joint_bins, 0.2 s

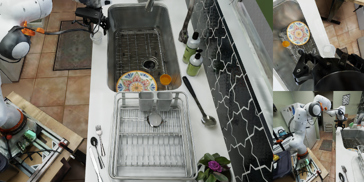R joints -28 23 27 -88 -14 100 -12, 86 623 100, 7 -16 -99, -97 -23 -3, 89. Camera 752 -11 965, -27 43 -86, 84 54 0

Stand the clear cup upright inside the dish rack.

130 131 128 132 128 128 131 254
